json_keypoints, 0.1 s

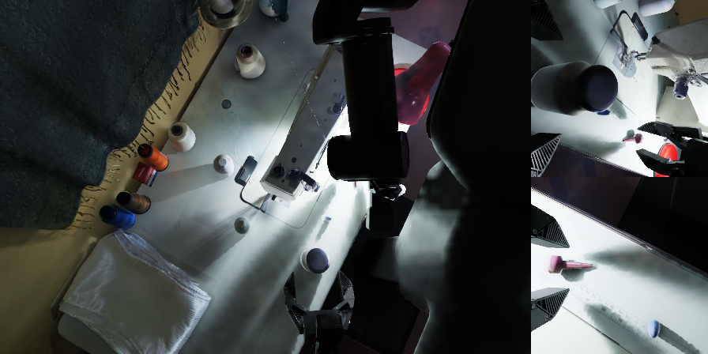R 68 -122 36, 7 -12 -99, 89 46 1, 46. L 58 133 54, 41 -72 -57, -86 -51 3, 98. Camera 179 149 1000, 8 -16 -98, -88 -47 0
{"right": {"points": [60.0, -108.2, 154.8, 38.8, -137.4, 35.6, 97.9, -107.0, 36.2]}, "left": {"points": [8.8, 219.3, 121.4, 6.8, 103.1, 55.1, 108.6, 163.4, 52.0]}}

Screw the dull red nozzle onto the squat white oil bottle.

{"right": {"points": [59.6, -111.7, 140.7, 38.9, -141.5, 21.6, 97.2, -110.9, 22.1]}, "left": {"points": [0.9, 235.5, 146.6, -4.5, 120.7, 78.3, 97.7, 179.2, 73.6]}}
